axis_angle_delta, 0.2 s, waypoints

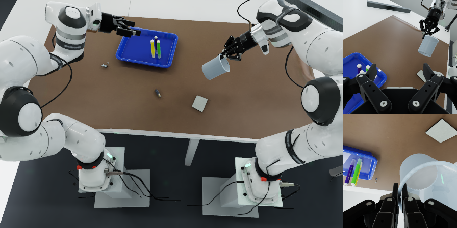R 446 -171 230, -11 72 -68, -97 -22 -8, 8. L 466 213 349, 28 -86 -43, -86 -43 29, 88. Camera -293 27 1073, 44 2 -90, 6 -100 1

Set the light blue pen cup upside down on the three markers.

right position: 2.4 7.0 3.5; rotation: 0.97 0.23 -0.10 19.1; gripper: 0.0
left position: -2.2 -4.0 -0.3; rotation: -0.62 -0.62 -0.48 21.0
